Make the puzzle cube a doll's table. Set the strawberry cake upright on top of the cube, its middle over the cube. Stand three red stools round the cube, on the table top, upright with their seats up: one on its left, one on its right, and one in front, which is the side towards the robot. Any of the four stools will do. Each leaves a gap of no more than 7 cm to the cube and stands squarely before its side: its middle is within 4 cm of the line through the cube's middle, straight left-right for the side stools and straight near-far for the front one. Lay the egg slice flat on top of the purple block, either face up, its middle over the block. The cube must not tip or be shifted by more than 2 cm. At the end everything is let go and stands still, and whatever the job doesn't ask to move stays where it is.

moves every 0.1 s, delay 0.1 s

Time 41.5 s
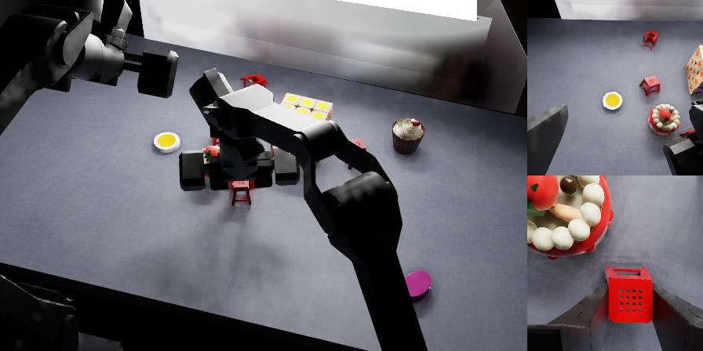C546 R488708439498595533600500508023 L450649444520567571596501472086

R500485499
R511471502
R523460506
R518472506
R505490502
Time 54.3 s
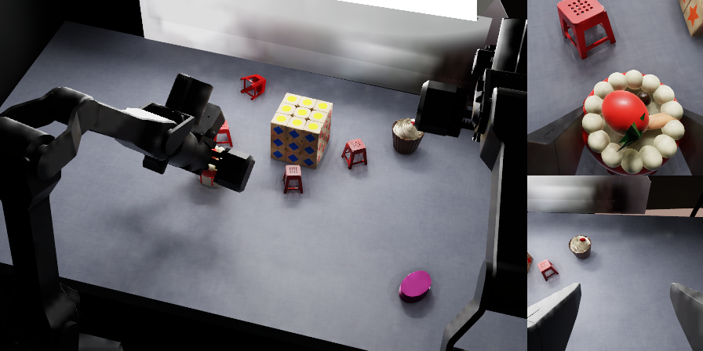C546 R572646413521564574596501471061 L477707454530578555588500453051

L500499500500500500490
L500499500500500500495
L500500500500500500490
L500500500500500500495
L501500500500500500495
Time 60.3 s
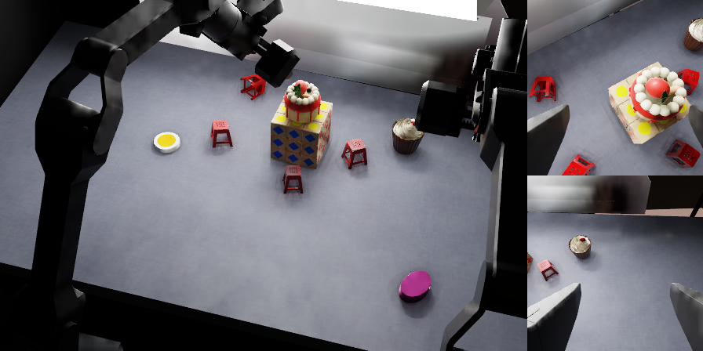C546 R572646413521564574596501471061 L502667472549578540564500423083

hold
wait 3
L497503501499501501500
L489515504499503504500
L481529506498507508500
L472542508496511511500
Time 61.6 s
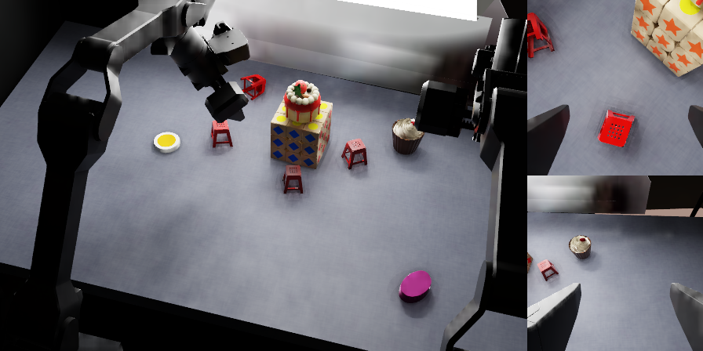C546 R572646413521564574596501471061 L481695475540590517537501407083

L485519498497507502500
L495508498499503501500
L499502499
hold
hold
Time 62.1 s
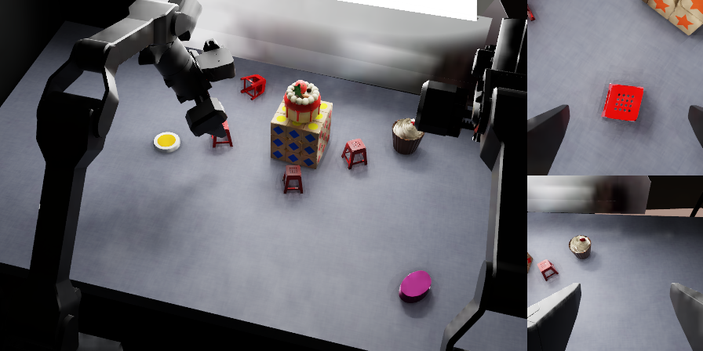C546 R572646413521564574596501471061 L477700474540591512531499405083

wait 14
L501503501500500500495
L502506501500499500495
L502508501500499500490
L502508501500499500490
L501506502500500500490
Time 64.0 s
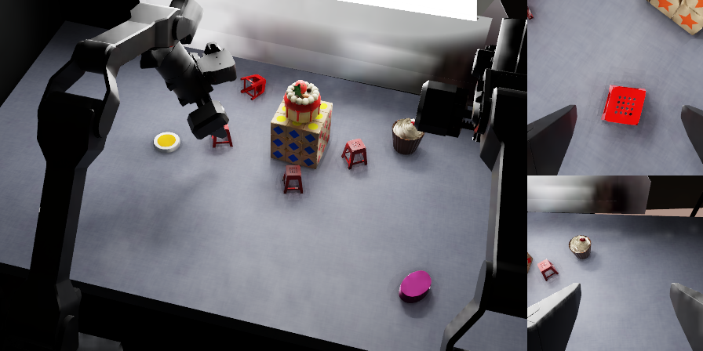C546 R572646413521564574596501471061 L478702474540591513532499405066

L501505502500500500495
L501505501
L501504501
L501505501
L501505501
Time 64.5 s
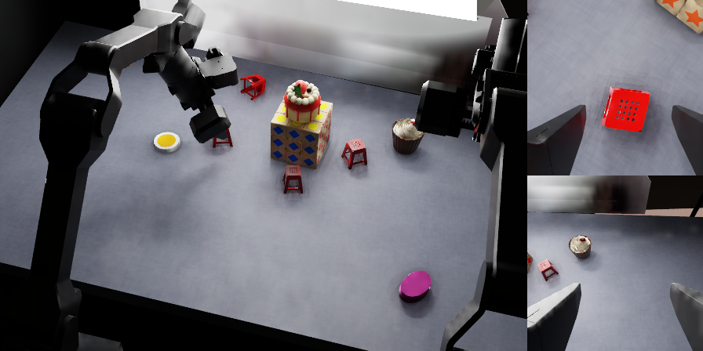C546 R572646413521564574596501471061 L478704475540591513532499405060

L500504501
L501504501
L501505501
L501505501500499500500
L501505501
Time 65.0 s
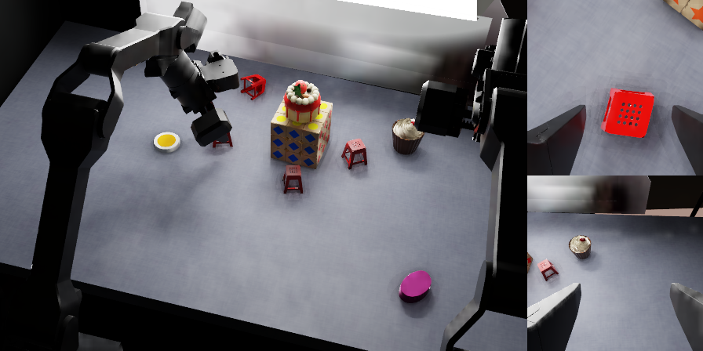C546 R572646413521564574596501471061 L479707475540591513532499405060

L500504501
L501503501
hold
hold
hold
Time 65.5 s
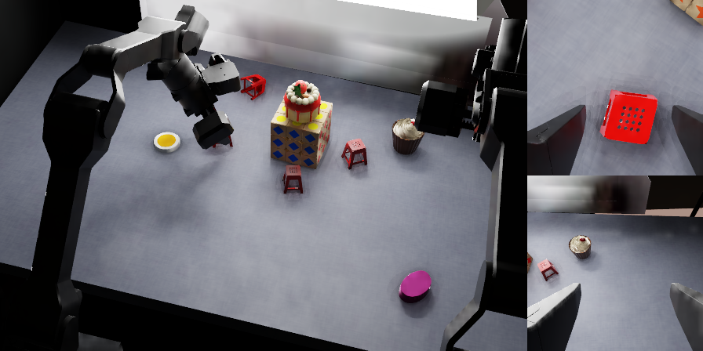C546 R572646413521564574596501471061 L479708475540591513533499406060

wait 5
L500500500500500500492
L500500500500500500492
L500500500500500500484
L500500500500500500484
L500500500500500500484
L500500500500500500484
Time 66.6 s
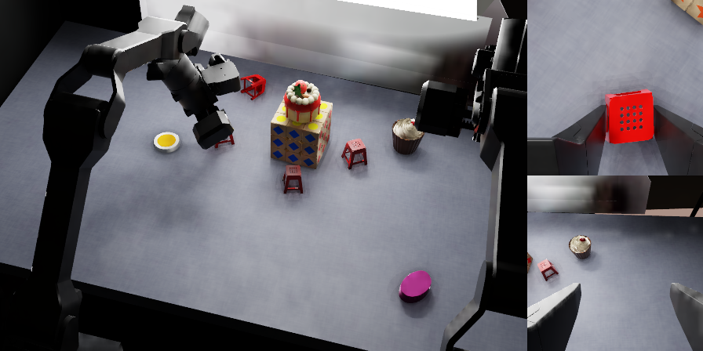C546 R572646413521564574596501471061 L479708475540591513533499406031

L500500500500500500492
L500500500500500500484
L500500500500500500484
L500500500500500500492
L500500500500500500492
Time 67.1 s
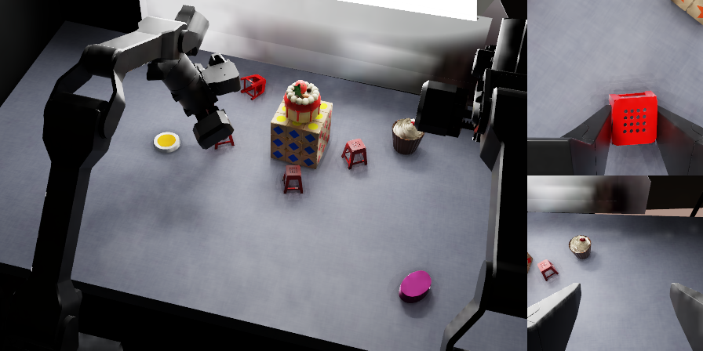C546 R572646413521564574596501471061 L479708475540591513533499406024

L500493499500500500492
L500485499
L507471490500498500490
L513460482500496499490
L510473486
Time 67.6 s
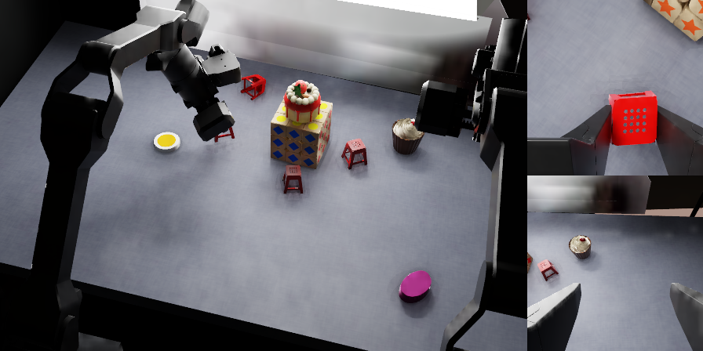C546 R572646413521564574596501471061 L482698472539591514536499407024

L503491495
hold
hold
hold
hold
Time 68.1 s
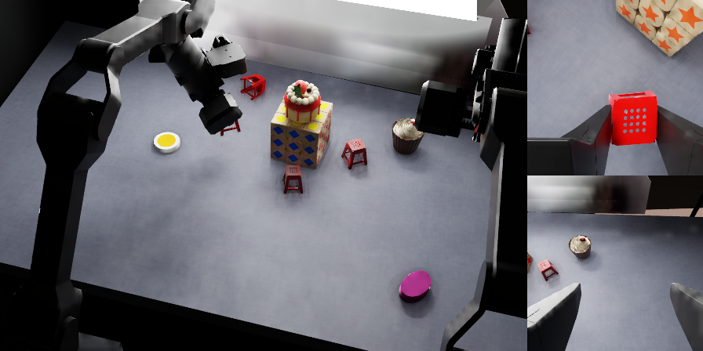C546 R572646413521564574596501471061 L482695471539591514537499407024

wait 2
L508508508500498500490
L522526519500495500490
L526531522500494500490
L515518512
L503503504
L499498501
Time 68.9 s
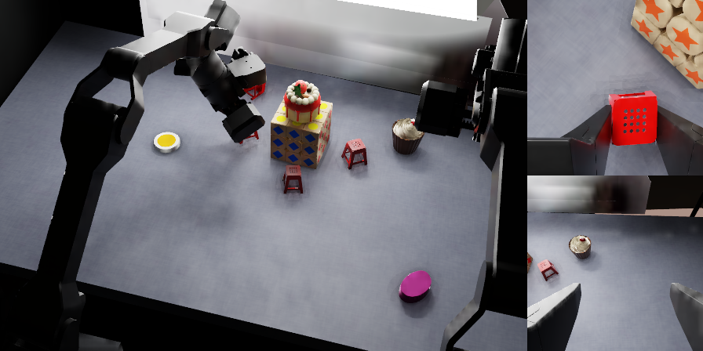C546 R572646413521564574596501471061 L490705477538591516542498409024

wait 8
L500502500
L501504500
L501505500
L500506500
L499505501
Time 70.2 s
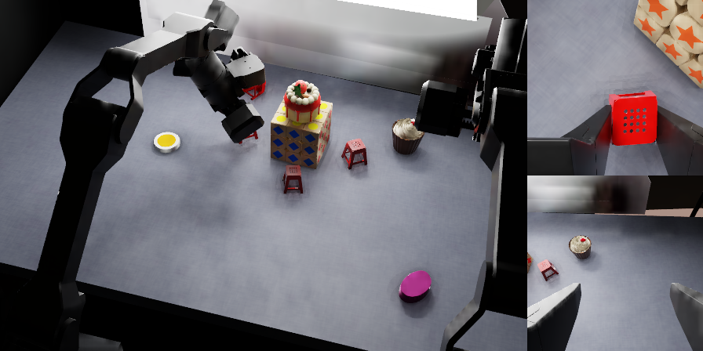C546 R572646413521564574596501471061 L490706477538591516542499409024

L500505500
L500505500
L500505500
L499505501
L499503501
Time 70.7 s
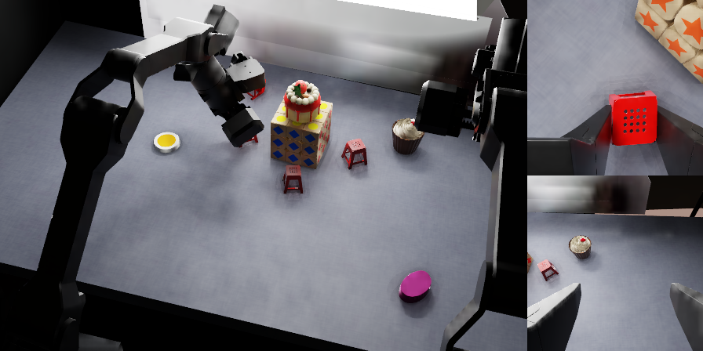C546 R572646413521564574596501471061 L490708477538591517542499409023

L500503500
L500503500
L500502499
L500500500
hold
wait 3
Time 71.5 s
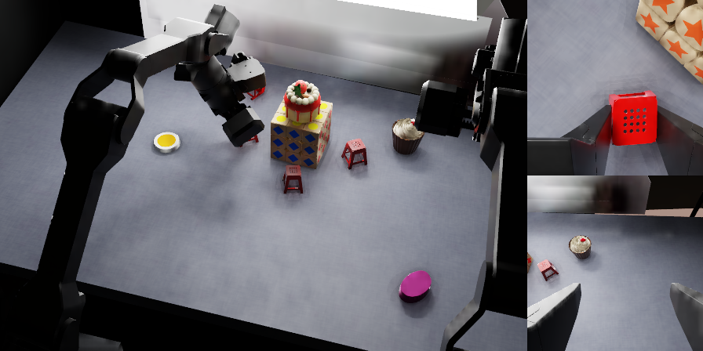C546 R572646413521564574596501471061 L490708477538591517542499409023

L500500500500500500538
L499500500500500500538
L500499500500500500528
L500497500500500500506
L500488500
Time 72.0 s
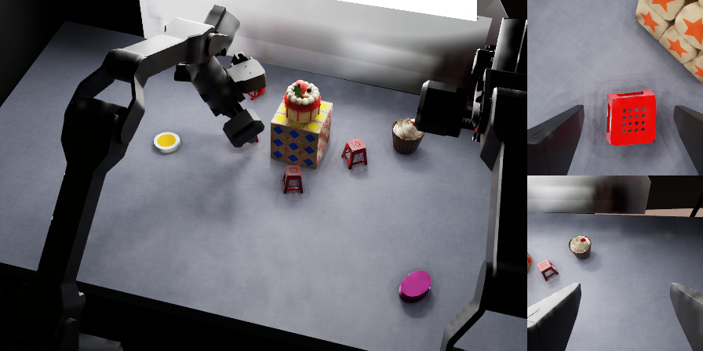C546 R572646413521564574596501471061 L490708477538591516542499409061

L500482500
L491473498501494500500
L483468496501489500500
L487480498500491500500
L496493499500497500500
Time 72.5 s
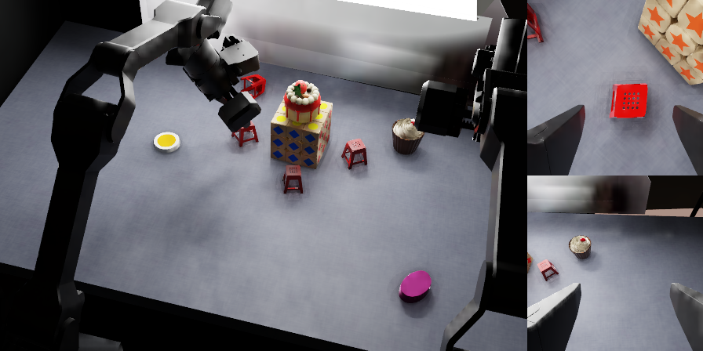C546 R572646413521564574596501471061 L485697477536591521551499414061

hold
hold
L500498500
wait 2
L501498501
L501498501
hold
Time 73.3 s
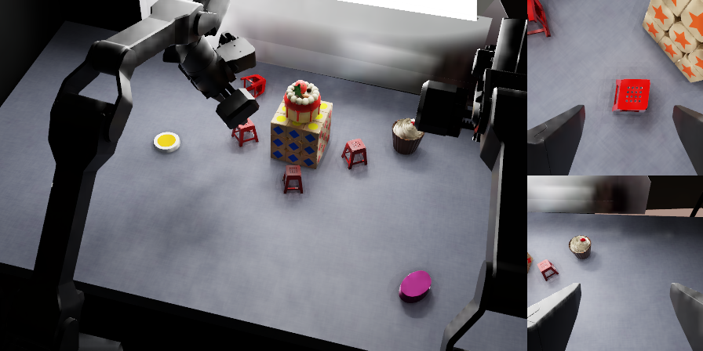C546 R572646413521564574596501471061 L486697476536591521551499414061

hold
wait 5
L498501500500499500500
L493503502501495499500
L488504503502491499500
L483505504503487499500
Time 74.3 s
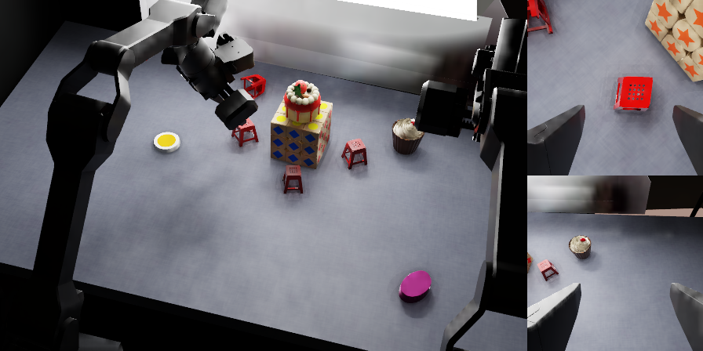C546 R572646413521564574596501471061 L484698477536591522554500416061

L478506503504483498500
L473507502505480497500
L470509500506479497500
L467509497506478496500
L467508494507477495500
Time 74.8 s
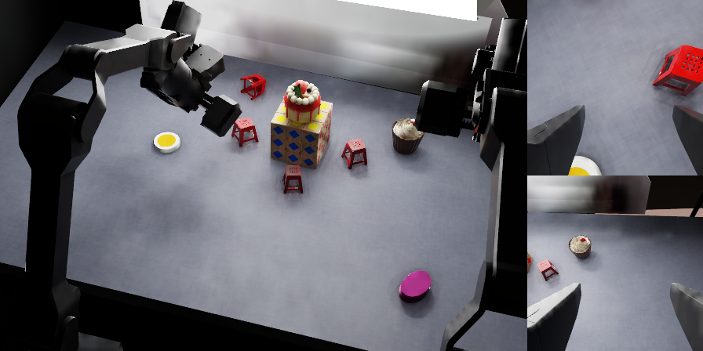C546 R572646413521564574596501471061 L470702477528587542580504440061

L468507491507478495500
L469507488507479495500
L472505487506482494500
L476504488505485495500
L482503491504488496500
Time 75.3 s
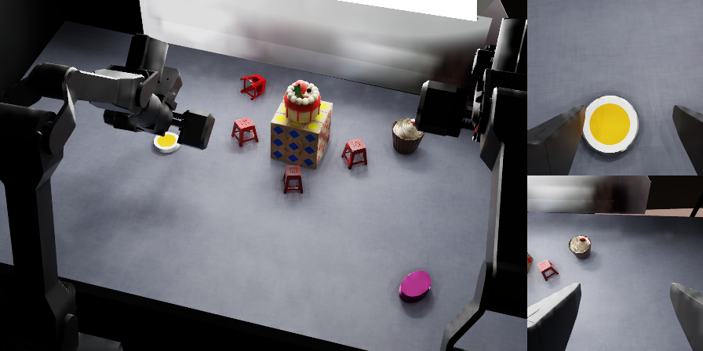C546 R572646413521564574596501471061 L455705472517579558596500471061

L489502494503493498500
L496500497502497499500
hold
hold
hold
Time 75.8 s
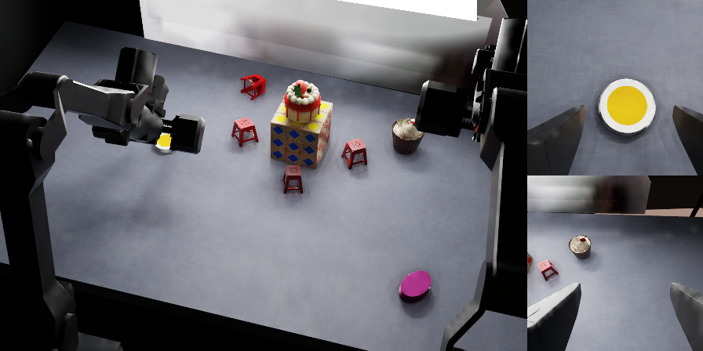C546 R572646413521564574596501471061 L453705471515577562597500477061

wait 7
L500501501500500500511
L500503502499500500511
L501505502499500500505
L500504502
L500505501
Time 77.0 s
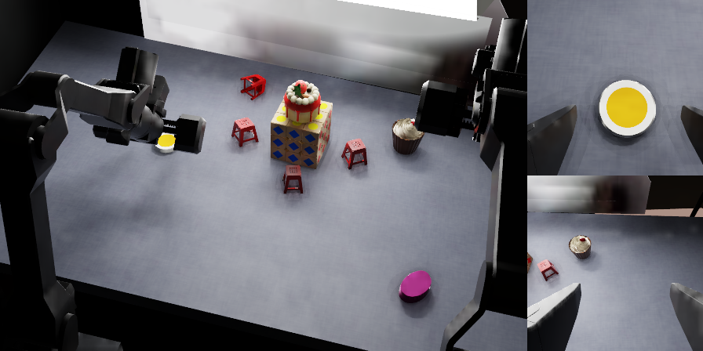C546 R572646413521564574596501471061 L453706471515578561597500477073

L500505502
L501506501
L501504501
L501505501
L500505502
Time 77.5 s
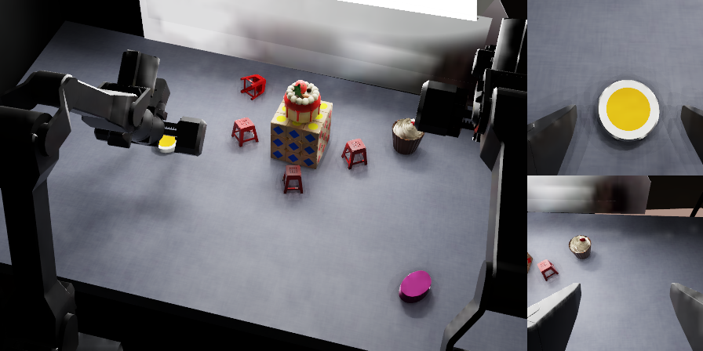C546 R572646413521564574596501471061 L453708472515577561597500477073

L501505501
L501504501
L500505501
L501505501
L501505501
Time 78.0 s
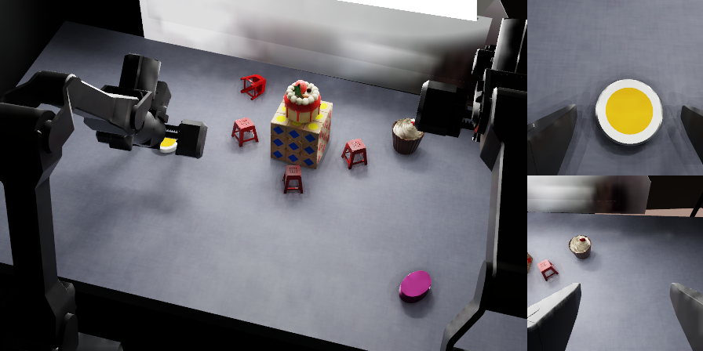C546 R572646413521564574596501471061 L453710473515578561597500477073

L501505501
L500505502
L500505502
L501505501
L501505500
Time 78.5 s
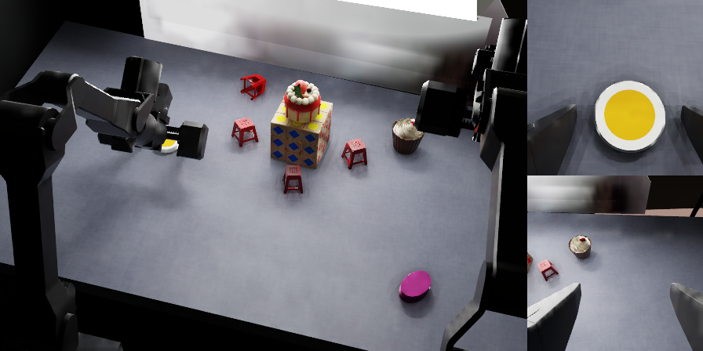C546 R572646413521564574596501471061 L454712474515577562597500477073

L500500500
L500500500
hold
hold
hold
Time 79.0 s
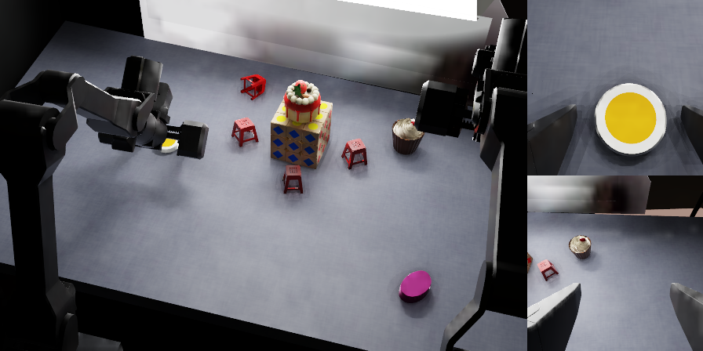C546 R572646413521564574596501471061 L454712474515577562597500477073

L501502499500500500492
L500501500501500500492
L500502499500500500484
L499502499499500500484
L500501499499500500484
L501501499500500500484
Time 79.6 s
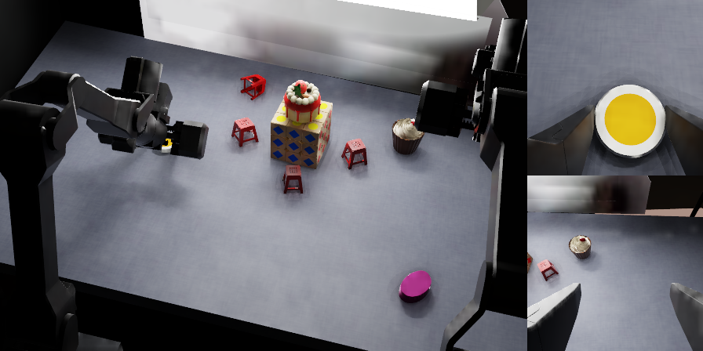C546 R572646413521564574596501471061 L453712474515577562597500477047

L501501499500500500492
L500502499499500500484
L500501499499500500492
L500501499500500500492
L500493499500501500492
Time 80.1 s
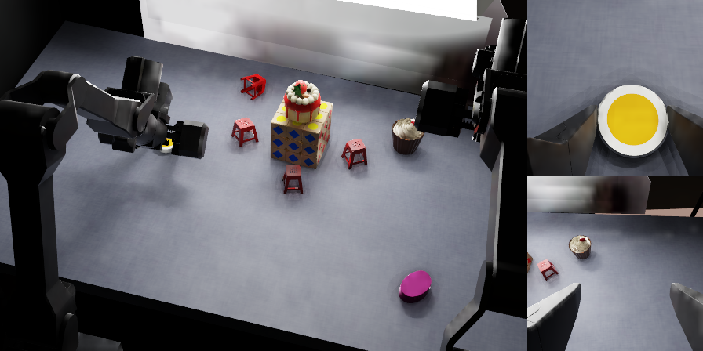C546 R572646413521564574596501471061 L453712474514577563597500478044

L500487498
L506469494500502500490
L511455491501503500490
L518451486501506500490
L520454482500507500490
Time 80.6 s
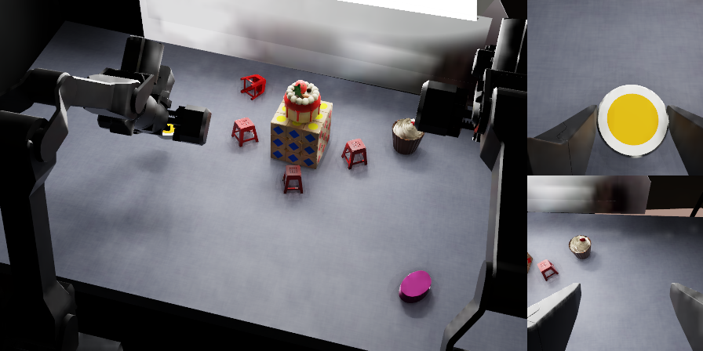C546 R572646413521564574596501471061 L457696471517577561596500473044

L513473488500504500490
L504490496
hold
hold
hold
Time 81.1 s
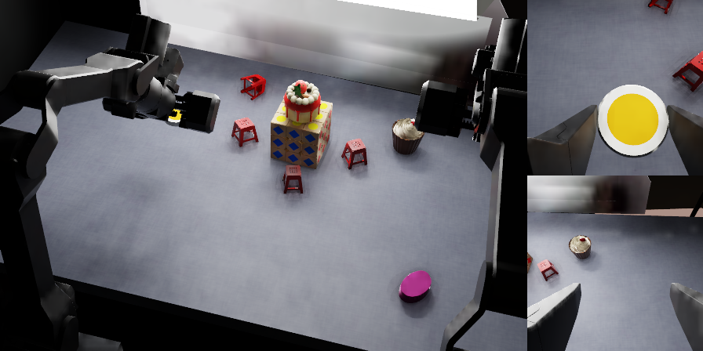C546 R572646413521564574596501471061 L461690468520577561595500469044

L506501499500502500490
L522502495500506500490
L544505489500512500490
L565507480500517500490
L580508470500521500490
L591509457500524500490
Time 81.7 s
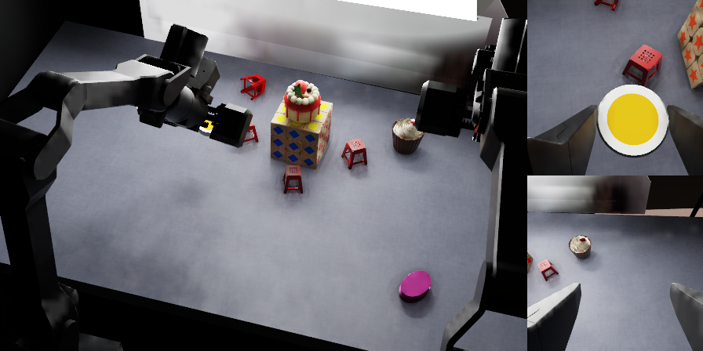C546 R572646413521564574596501471061 L480692461530577556588500453044

L595511444500526500490
L594511432500527500490
L588512422500528500490
L579513416500527500490
L567512413500525500490
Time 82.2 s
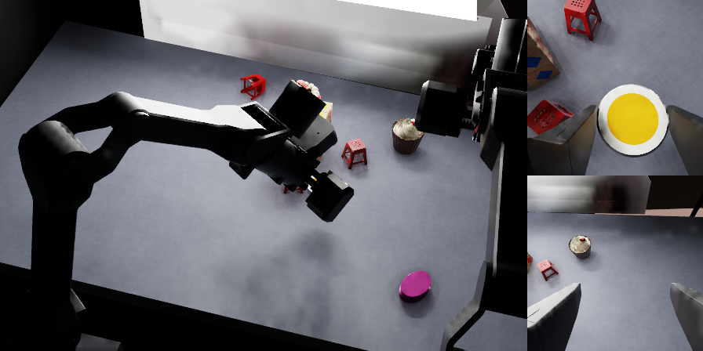C546 R572646413521564574596501471061 L529699424553578533553500415044

L553509417500523500490
L539507428500519500490
L527506445500514500490
L515504466500508499490
L506501487500503499490
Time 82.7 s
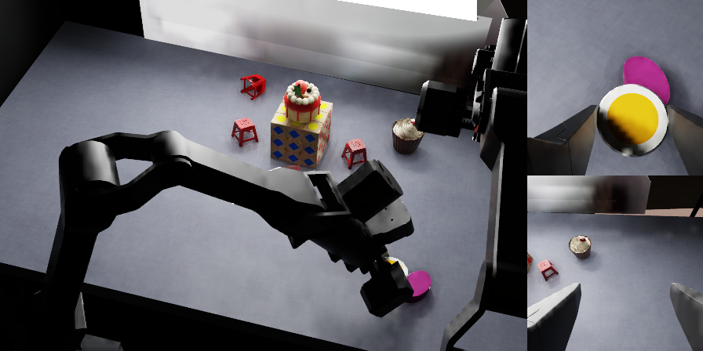C546 R572646413521564574596501471061 L546703393560578517527500404044

L501500498
hold
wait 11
L502501500
L503501501
L504501500
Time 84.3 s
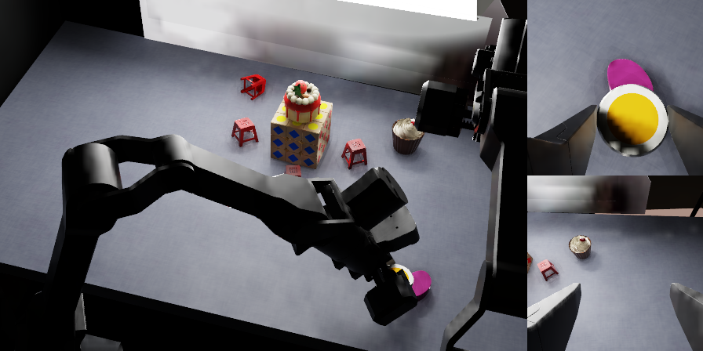C546 R572646413521564574596501471061 L548703391561577516526500403044

L504502500
L504502501
L504502501
L504502501
L504501502
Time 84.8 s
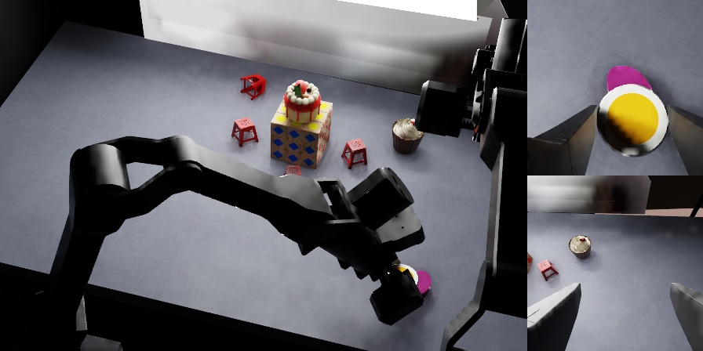C546 R572646413521564574596501471061 L550703392561577516526500403044

L504502502
L504502501
L504502501
L504501501
L504501501
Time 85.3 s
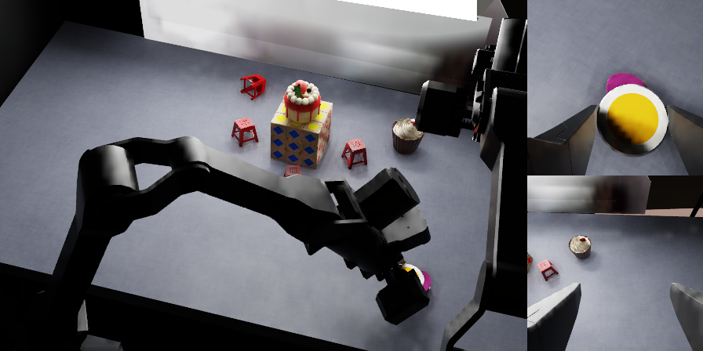C546 R572646413521564574596501471061 L552704392561577516526500403044

L504502500
L504502501
L504502502
L504501501
L504502501
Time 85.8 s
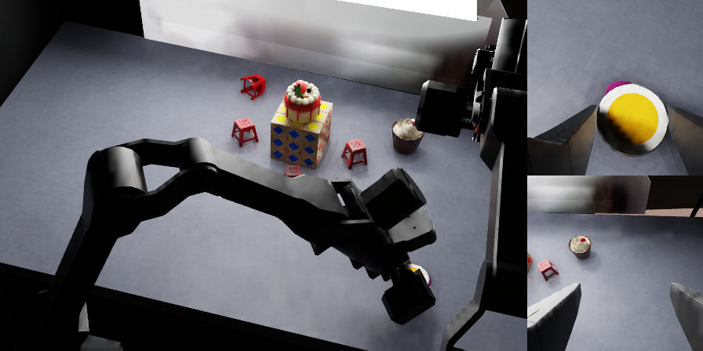C546 R572646413521564574596501471061 L554705393561577516526499403044

L504502501
L504502502
L503501500
L501503500
L501504500
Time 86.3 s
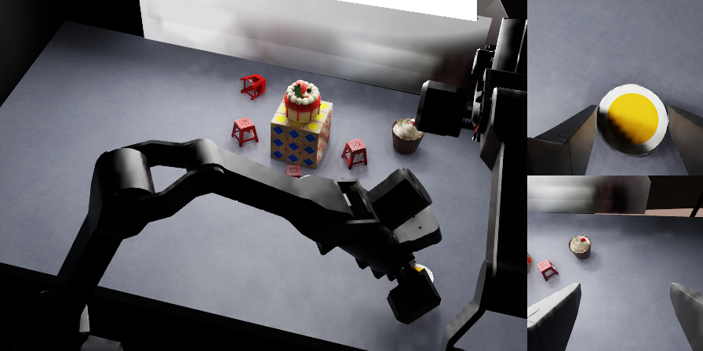C546 R572646413521564574596501471061 L556705393561577516526499403044

L500505500
L500506500
L500506500
L500506500
L500504500
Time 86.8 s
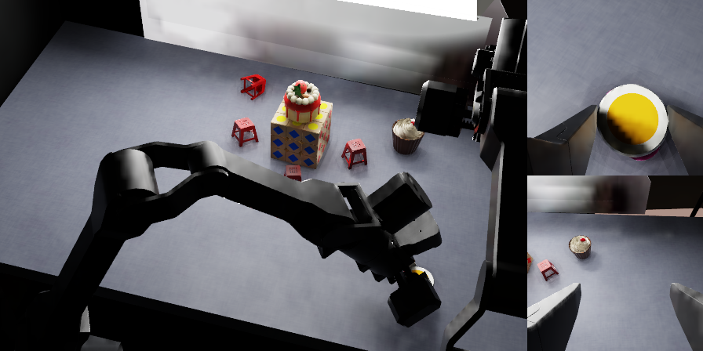C546 R572646413521564574596501471061 L556707393562577516526499403044

L499504500
L499503500
L499503500
L500500500
L500500500
hold
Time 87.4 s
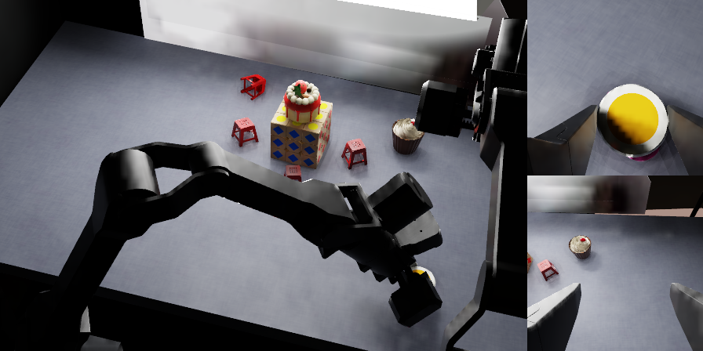C546 R572646413521564574596501471061 L557707393562577516526499403044

hold
L499502500
L499501500500500500530
L499501500500500500530
L499499500500500500521
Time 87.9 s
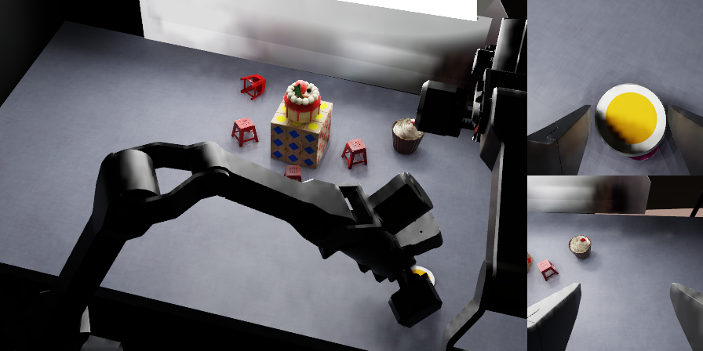C546 R572646413521564574596501471061 L556707393561577516526500403073

L500498499
L500489501
L500481501
L495470498
L489464497
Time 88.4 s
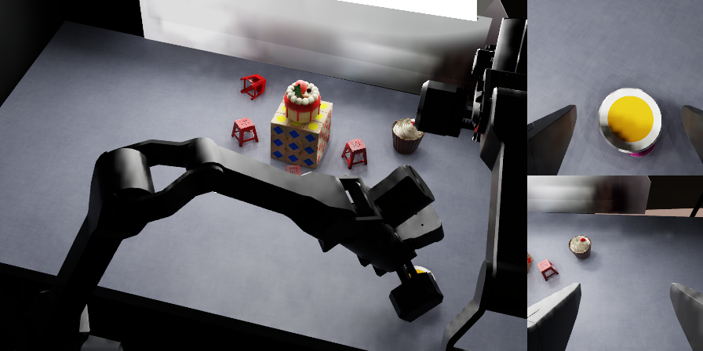C546 R572646413521564574596501471061 L556701393561577516526500403073

L481465494
L475468493
L484482495
L495494498
hold
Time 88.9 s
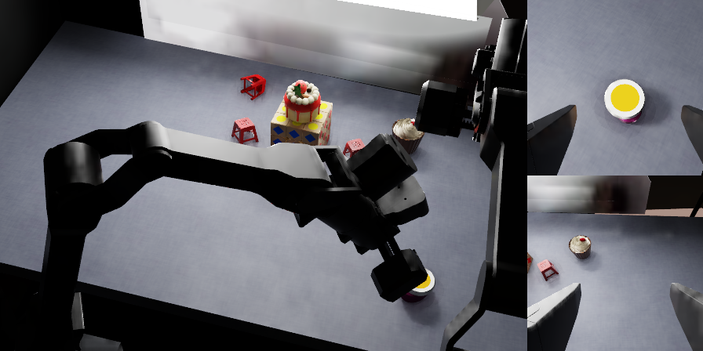C546 R572646413521564574596501471061 L548689391562577516526500403073

hold
hold
hold
hold
hold
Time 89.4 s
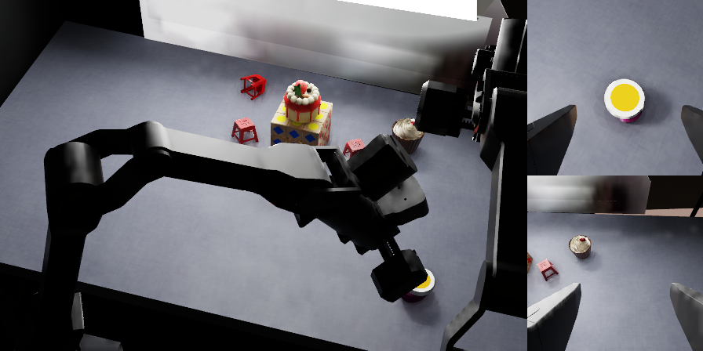C546 R572646413521564574596501471061 L548689391562577516526500403073

hold
hold
hold
hold
hold
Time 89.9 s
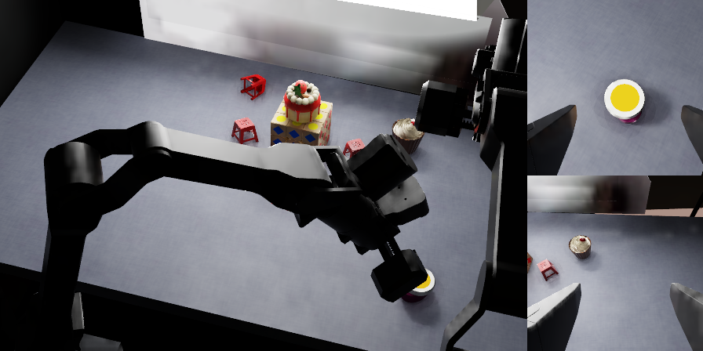C546 R572646413521564574596501471061 L548689391562577516526500403073

hold
hold
hold
